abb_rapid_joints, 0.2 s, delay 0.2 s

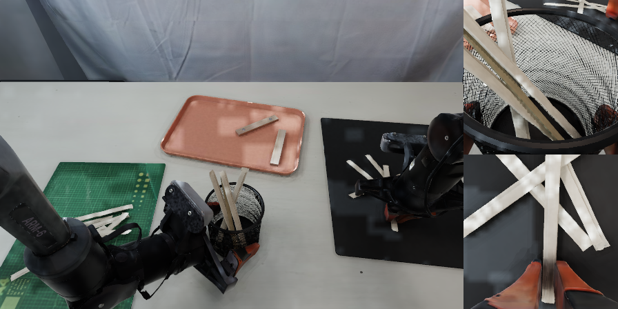R joints 3 102 -43 -3 28 17, 298 -292 16, 17 -3 -99, -20 -98 0, 6. L joints -41 120 -25 5 -65 -3, 256 -7 36, 56 -72 -42, -79 -61 0, 86. Camera -12 -14 483, 70 1 -72, 0 -100 -1
T_ROB_R: MoveAbsJ [2.9,101.6,-42.8,-2.9,27.6,16.5], vmax, fine, tool0;
T_ROB_R: g_MoveTo 5.6;
T_ROB_L: MoveAbsJ [-40.6,119.6,-24.9,4.9,-64.6,-2.7], vmax, fine, tool0;
T_ROB_L: g_MoveTo 85.9;

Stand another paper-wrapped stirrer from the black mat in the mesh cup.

T_ROB_R: MoveAbsJ [1.1,98.6,-58.1,1.3,52.4,10.6], vmax, fine, tool0;
T_ROB_R: g_MoveTo 0.0;
T_ROB_L: g_MoveTo 78.5;
